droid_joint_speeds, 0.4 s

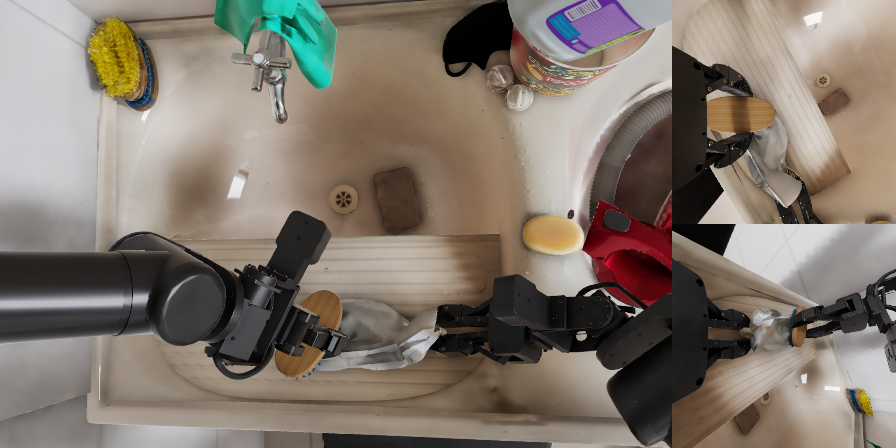R joints 4 -38 31 -122 -13 38 54, 233 9 -14, -10 84 -53, 94 -8 -32, 13. L joints -125 35 -158 -130 146 20 26, 237 170 15, -12 -12 -99, -40 -90 16, 67. Camera 299 -1 850, 10 17 -98, 2 -99 -16

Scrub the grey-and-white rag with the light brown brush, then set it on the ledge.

[0.00, 0.00, 0.00, 0.00, 0.00, -0.01, 0.01, 0.96, -0.01, 0.00, -0.05, 0.03, -0.05, 0.04, 0.00, 0.75]
